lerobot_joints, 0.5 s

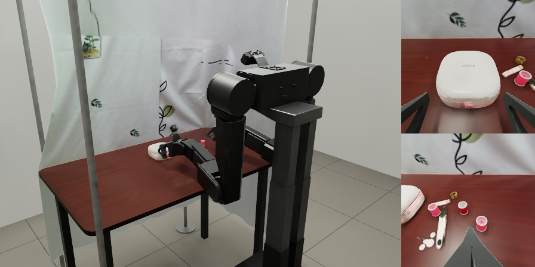R joints -4 1 7 -99 -7 0 35, 486 -132 80, 91 18 -37, 15 -98 -11, 0. L joints 6 5 -13 92 -5 10 -30, 504 100 60, 93 -4 -36, -5 -100 0, 97. Camera -768 982 699, 72 -61 -34, -65 -76 0
{"right_j1.pos": -4.1, "right_j2.pos": 0.6, "right_j3.pos": 7.2, "right_j4.pos": -99.5, "right_j5.pos": -7.2, "right_j6.pos": 0.0, "right_j7.pos": 35.4, "right_grip.pos": 0, "left_j1.pos": 6.0, "left_j2.pos": 5.3, "left_j3.pos": -12.5, "left_j4.pos": 91.8, "left_j5.pos": -5.3, "left_j6.pos": 9.8, "left_j7.pos": -30.0, "left_grip.pos": 97}

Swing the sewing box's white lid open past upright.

{"right_j1.pos": -10.4, "right_j2.pos": 0.9, "right_j3.pos": 13.3, "right_j4.pos": -93.3, "right_j5.pos": -4.2, "right_j6.pos": 2.3, "right_j7.pos": 37.4, "right_grip.pos": 0, "left_j1.pos": 7.0, "left_j2.pos": 3.1, "left_j3.pos": -15.6, "left_j4.pos": 89.2, "left_j5.pos": -2.3, "left_j6.pos": 13.1, "left_j7.pos": -28.9, "left_grip.pos": 97}
